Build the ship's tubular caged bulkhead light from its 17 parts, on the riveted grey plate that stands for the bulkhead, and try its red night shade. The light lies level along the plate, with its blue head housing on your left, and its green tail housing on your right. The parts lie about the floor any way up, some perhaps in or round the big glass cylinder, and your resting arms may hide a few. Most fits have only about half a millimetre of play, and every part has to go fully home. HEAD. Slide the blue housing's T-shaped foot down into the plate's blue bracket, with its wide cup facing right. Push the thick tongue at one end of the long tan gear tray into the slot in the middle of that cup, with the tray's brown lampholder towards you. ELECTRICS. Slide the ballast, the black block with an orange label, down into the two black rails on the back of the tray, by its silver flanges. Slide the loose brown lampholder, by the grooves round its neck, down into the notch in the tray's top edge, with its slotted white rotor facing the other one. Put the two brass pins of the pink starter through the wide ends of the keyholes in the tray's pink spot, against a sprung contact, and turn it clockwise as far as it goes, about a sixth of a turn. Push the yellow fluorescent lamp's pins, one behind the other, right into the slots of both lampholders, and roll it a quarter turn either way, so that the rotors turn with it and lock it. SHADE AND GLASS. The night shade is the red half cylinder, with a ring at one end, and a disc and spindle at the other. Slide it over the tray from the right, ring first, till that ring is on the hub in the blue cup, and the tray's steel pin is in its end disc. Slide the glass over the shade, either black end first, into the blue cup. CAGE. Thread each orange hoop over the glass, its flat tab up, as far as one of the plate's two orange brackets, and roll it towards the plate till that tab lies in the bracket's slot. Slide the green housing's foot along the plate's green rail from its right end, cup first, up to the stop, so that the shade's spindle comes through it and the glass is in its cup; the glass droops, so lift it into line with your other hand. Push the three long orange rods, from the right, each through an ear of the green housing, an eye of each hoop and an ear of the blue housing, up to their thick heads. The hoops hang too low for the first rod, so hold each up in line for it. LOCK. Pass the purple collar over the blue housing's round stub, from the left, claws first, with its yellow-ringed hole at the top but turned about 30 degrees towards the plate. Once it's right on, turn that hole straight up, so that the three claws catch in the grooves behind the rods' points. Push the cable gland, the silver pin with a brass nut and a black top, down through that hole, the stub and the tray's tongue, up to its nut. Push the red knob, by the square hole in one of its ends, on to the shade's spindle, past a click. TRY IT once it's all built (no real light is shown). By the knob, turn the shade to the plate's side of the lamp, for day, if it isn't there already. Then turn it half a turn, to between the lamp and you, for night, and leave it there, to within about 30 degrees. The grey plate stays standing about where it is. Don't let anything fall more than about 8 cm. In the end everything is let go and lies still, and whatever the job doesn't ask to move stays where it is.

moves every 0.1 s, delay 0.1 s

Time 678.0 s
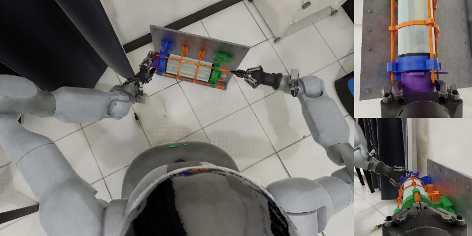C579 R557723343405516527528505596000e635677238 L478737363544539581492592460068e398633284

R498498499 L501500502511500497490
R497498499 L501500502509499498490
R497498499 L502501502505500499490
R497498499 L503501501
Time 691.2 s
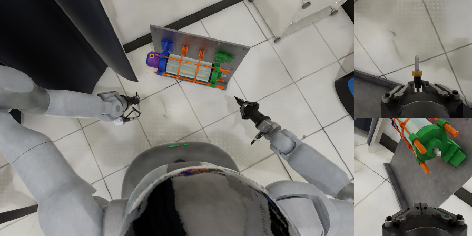C579 R569757325450548572556454569000e641665212 L456763331526586543404526506014e398620283

L516445521523515490490
L517445522524516490490
L515446524525517490490e473503469
L514447525525517490490e471513467
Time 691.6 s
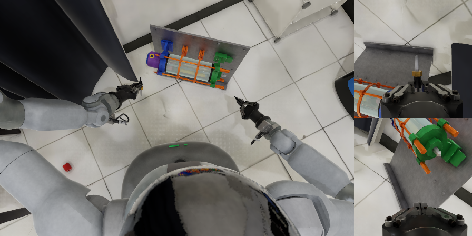C579 R569757325450548572556454569000e641665212 L463742339547565560412531536014e389616274

L511448529525515490490
L513449530525515491490
L512452529524515492490e489524487
L511456529523515492490e491530489
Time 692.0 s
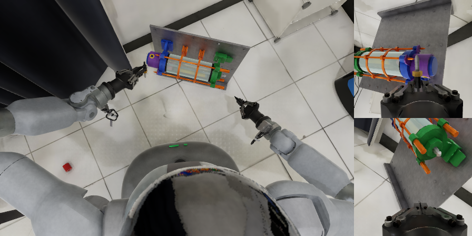C579 R569757325450548572556454569000e641665212 L471717350573530562432520571014e382624265

L508458531522513491490
L510471529521512493490
L508483528519510494490e503567489
L499505519510504496490
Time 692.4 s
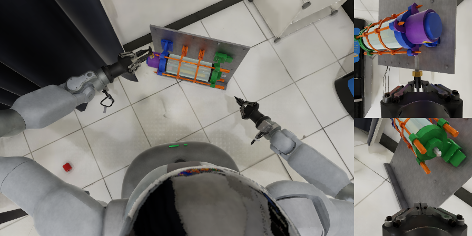C579 R569757325450548572556454569000e641665212 L477705358585506552448504585014e381638262

L494519512503499498490
L496516502
L498505502
L499498502
